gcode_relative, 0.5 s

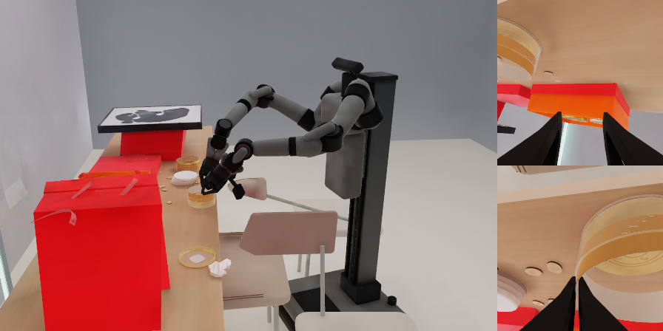R 553 -128 59, 26 -24 -94, 43 90 -11, 2. L 599 94 132, 44 -51 -74, 62 77 -16, 35. Camera 992 1643 804, -32 -88 -34, -94 34 0

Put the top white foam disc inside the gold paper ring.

T1 G91 G1 X-1.0 Y0.2 Z-1.1 A-0.1 B0.5 C-0.3 S17.5
T2 G91 G1 X0.0 Y0.0 Z0.0 A0.0 B0.0 C0.0 S36.2
